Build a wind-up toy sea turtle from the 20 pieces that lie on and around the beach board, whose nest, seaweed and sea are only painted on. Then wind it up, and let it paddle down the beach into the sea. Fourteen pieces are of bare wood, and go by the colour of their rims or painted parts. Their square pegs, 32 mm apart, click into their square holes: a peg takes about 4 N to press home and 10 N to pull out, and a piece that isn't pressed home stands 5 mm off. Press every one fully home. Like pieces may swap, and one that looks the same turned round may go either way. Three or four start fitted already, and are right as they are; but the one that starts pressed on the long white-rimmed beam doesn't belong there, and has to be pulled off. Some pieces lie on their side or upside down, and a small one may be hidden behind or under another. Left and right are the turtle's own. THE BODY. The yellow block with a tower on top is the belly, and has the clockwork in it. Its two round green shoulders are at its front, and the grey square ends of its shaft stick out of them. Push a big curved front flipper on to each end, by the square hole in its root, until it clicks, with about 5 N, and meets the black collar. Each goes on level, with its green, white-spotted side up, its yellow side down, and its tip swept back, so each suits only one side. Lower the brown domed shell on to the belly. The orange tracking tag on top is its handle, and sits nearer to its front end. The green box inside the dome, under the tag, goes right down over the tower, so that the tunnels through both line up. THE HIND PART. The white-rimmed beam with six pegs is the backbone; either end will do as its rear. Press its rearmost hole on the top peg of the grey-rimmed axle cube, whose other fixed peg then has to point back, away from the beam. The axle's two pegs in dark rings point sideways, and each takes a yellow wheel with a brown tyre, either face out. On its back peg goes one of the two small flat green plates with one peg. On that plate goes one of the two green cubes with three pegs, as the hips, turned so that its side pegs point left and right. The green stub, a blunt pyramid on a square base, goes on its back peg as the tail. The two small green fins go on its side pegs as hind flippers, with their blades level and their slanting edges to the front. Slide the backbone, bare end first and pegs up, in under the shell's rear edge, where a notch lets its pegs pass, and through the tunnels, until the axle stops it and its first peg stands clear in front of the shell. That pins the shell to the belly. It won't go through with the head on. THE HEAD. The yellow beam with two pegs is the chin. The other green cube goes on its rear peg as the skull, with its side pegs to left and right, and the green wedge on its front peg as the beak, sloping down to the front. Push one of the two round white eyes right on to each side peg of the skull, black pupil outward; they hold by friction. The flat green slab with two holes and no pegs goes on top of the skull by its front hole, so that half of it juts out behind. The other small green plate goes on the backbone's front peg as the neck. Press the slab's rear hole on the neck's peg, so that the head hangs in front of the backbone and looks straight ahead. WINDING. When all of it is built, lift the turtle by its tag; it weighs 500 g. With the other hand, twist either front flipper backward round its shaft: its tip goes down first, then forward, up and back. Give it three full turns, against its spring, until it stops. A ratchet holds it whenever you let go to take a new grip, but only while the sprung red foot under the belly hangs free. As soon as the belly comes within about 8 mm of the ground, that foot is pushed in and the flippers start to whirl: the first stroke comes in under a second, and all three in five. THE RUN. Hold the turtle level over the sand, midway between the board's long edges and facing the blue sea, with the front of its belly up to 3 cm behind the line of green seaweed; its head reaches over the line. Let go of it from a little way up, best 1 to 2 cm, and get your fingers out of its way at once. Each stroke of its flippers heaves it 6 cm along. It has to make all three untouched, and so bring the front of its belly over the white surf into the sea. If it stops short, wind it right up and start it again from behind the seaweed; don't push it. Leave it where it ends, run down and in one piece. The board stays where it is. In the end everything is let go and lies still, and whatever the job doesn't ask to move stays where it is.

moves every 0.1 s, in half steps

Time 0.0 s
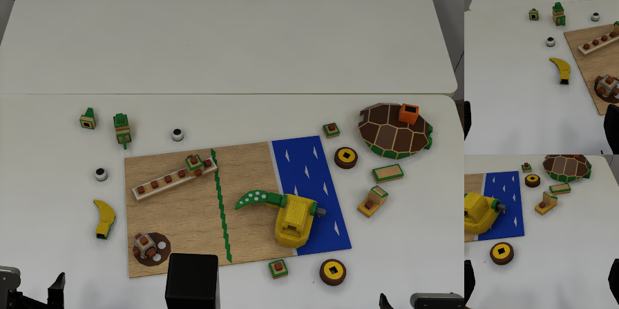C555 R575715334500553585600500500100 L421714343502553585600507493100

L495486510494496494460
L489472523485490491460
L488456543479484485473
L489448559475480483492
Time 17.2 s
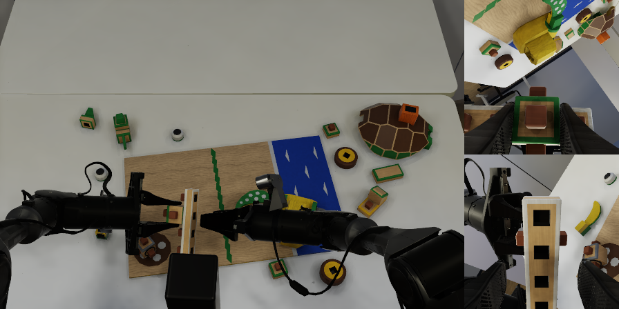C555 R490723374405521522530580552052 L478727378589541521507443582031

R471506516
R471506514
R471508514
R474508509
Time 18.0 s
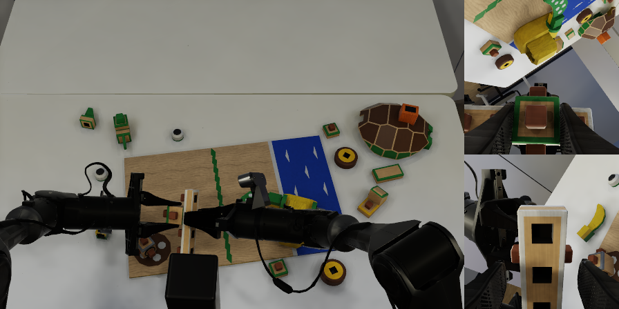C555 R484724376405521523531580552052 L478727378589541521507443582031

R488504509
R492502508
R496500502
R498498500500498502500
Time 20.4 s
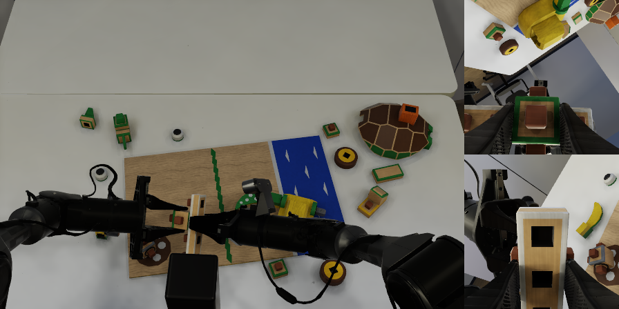C555 R486722372407524528535579550031 L481725374592537515510444582031

R542490504500518494490 L479512523502488508490
R542492508500518496490 L475514527503486510490
R543492510500516496490 L472518532503484510490
R543494512500516496490 L468520536503482512490
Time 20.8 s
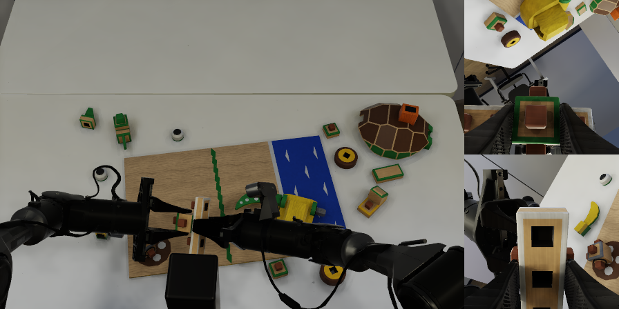C555 R488720370408525530538578549031 L483724372593536512511443582031

R547492513500518496490 L466520538503482512490
R549492515500518496490 L464522540501480514490
R545496518500518496490 L460524542503480514490
R543498522500516496490 L459528546501478516490
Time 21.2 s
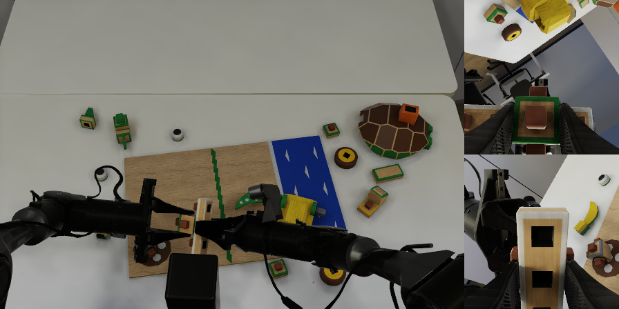C555 R489719368409526531539578549031 L484723371594534510512443581031

R539500524500514496490 L457530549501476516490
R537500524500514498490 L457530549501476516490
R537500524500514498490 L457532549503476516490
R537500524502514496490 L457532549503476516490
R537500524502514496490 L457532549503476518490
R537500524500514496490 L457532549501476516490
R537500524500514496490 L457532549501476516490
R537500524500514498490 L455532549503476516490
R537500524500514498490 L457532549501476516490
R537500524502514496490 L457532549501476516490
R537500524502514496490 L455532549501476516490
R537500524500514496490 L457532549501476518490
R537500524500514496490 L457532549501476518490
R538500526500514498490 L455532549503476516490
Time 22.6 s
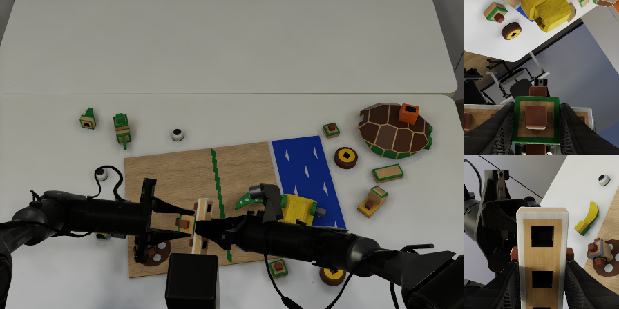C555 R489719368409526532539578549031 L484722371594534510512444582031

R537500524502514496490 L457532549503476518490
R500500500500500500490 L457532549503476518490
L457532549503476516490
R504500502 L457532549503476518490
R506496500 L462528544503478516490
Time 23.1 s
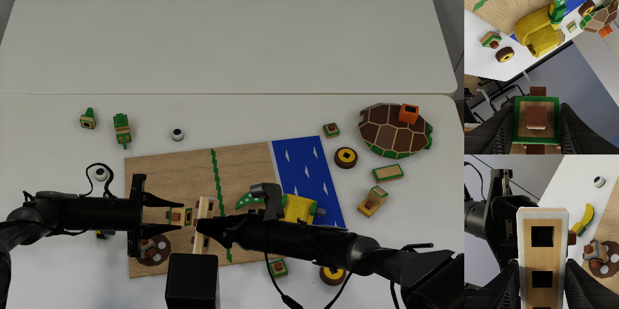C555 R490720369409527533540578548031 L478727378589540521506444582031

R502494496 L489510515502494506490
R500494496 L506498494500504500490
R500494494 L513492485500508496490
R500494496 L515490483500510494490
R502494496 L515490483500510494490
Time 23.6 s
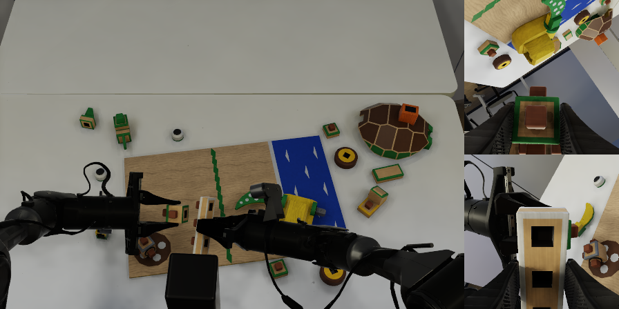C555 R490720369409527533540578548031 L478727378589541522505444582031

R502492496 L513492485500508496490
R500494496 L511494487500506498490
R500494496 L509494489500506498490
R500494496 L509494489500506498490
R502492496 L509494489502506498490
R502494496 L509494489502506498490
R502494496 L509494489502506498490
R500494496 L509494489502506498490
R500492496 L509494489502506498490
R500492496 L509494489500506498490
R500494496 L509494489500506498490
R500492496 L509494489
R502492498 L509494489502506498490
R500494498 L509494489502506498490
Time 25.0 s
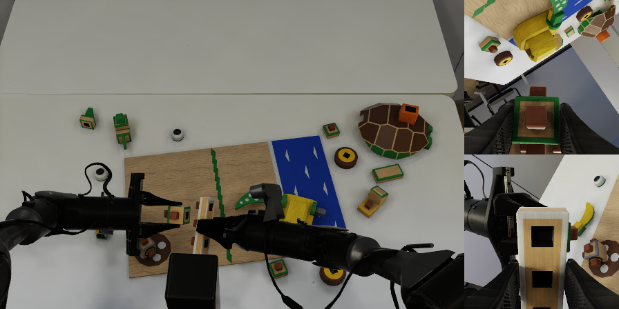C555 R490720369409527533540578548031 L478727378589540521506444583031

R500498498 L508494492
R498500498 L506496492
L506494494
L506494494
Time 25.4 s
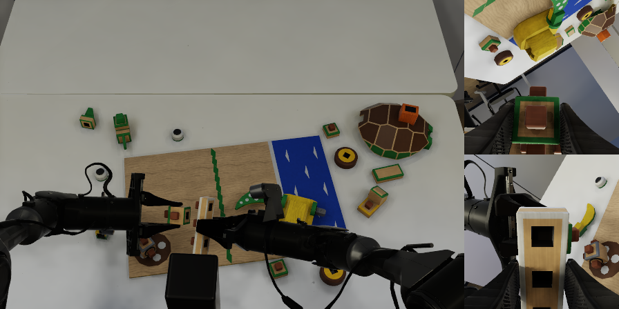C555 R490720369409526533540578549031 L478727377589540521506444583031

L506496494
L506496494
L506494494
L506496494
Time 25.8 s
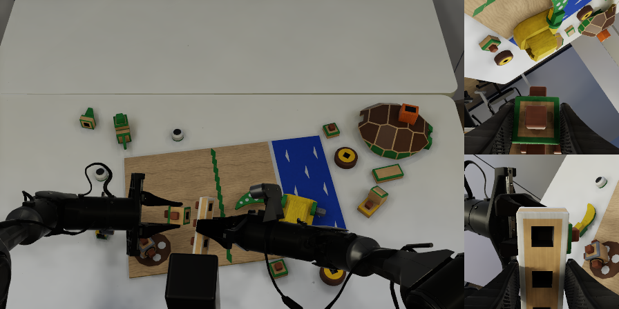C555 R490720369409526533540578548031 L478726377589540520506444583031

L506496494
L506494494
L506496494
L506496494
L506496494
L506494494
L506494494
L506496494
L504496496
L504496496
L504496496
L504496496
L504496496
L504498496
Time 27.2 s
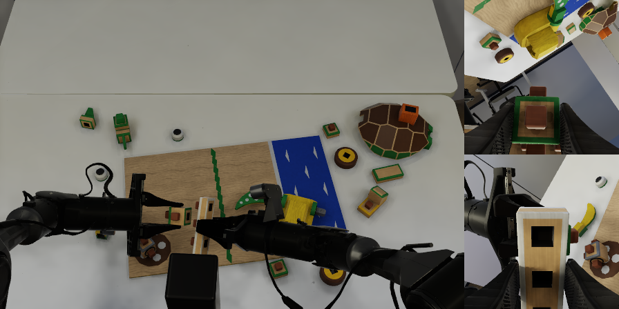C555 R490720369409526533540578548031 L479726377590540520507444583031

hold
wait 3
R517480517504508502490 L506512506506502508490
R534458532508514506490 L511524513513502515490
R534458530508512506490 L509524516513500515490
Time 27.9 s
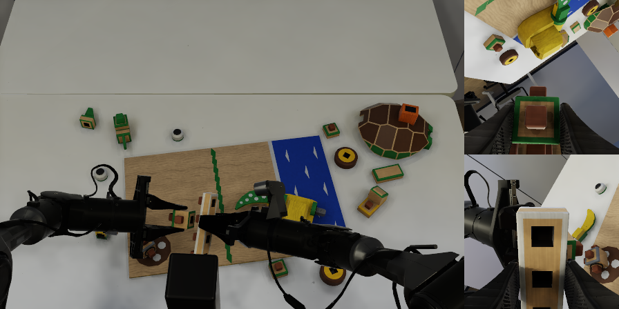C555 R492717371410524536539578549031 L481728376589542518511441580031

R542452536510516505490 L507530522515500519490
R548446539514518505490 L509534522517502521490
R556438543516520507490 L511540521521502525490
R542456532512514503490 L507528518515500517490
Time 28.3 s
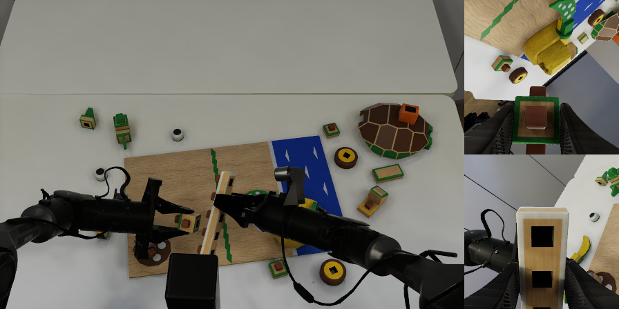C555 R498709377412517545540577549031 L483733377585549520520436574031

R544456528514516503490 L505528520515500517490
R552446529516518503490 L507530520517502521490
R562436533518520505490 L509536520519504525490
R547454525514516503490 L505526518515502519490
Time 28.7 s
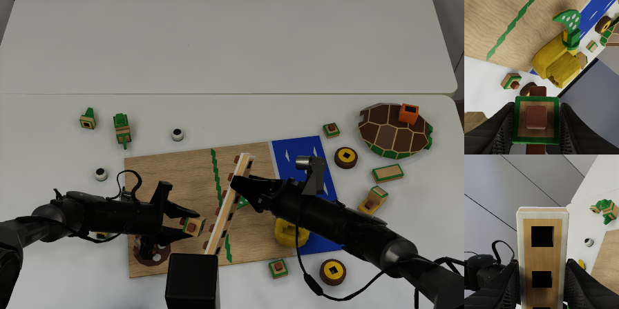C555 R506701381416510554542575551031 L485737379580556521529432567031

R549456521514516501490 L503526518515502517490
R555448521516518503490 L505528518517504521490
R565438524518522503490 L507532518521504525490
R549456517514516501490 L503524516517502517490
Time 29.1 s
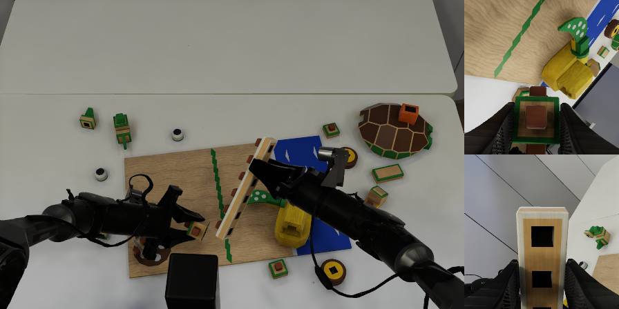C555 R514693384421504561545572553031 L486742379575562523539430560031

R551454513514516501490 L501522516517502519490
R559448513518520501490 L501524516517504521490
R569438512520522501490 L503530516519506525490
R551454509516518499490 L501522516515504519490
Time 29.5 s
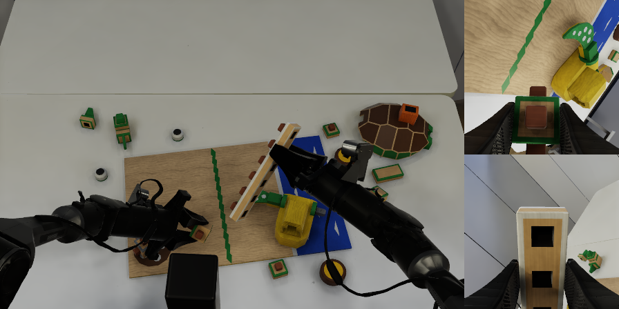C555 R522686386427497568548569554031 L487745380570567526548430552031

R552454505514518501490 L501522514517504519490
R560448503518520499490 L501522514519506521490
R572438502520524501490 L503524514521508525490
R552456501514518499490 L499518516515504517490
